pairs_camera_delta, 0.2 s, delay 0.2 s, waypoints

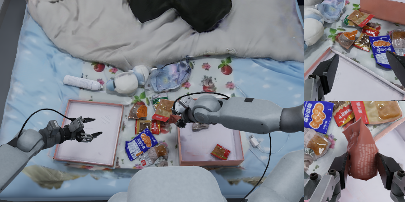R 125 90 1238, -19 21 96, 60 -75 28, 39. L -236 110 1178, 67 -12 73, 51 79 -35, 65. Camera 1365, -1 -40 -92

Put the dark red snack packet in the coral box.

R: position x=+46 y=-47 z=+19 rotation rx=+0.4 ry=+1.3 rz=+0.4 grip=-4 | L: position x=+0 y=+0 z=+0 rotation rx=+0.0 ry=-0.1 rz=-0.1 grip=+1
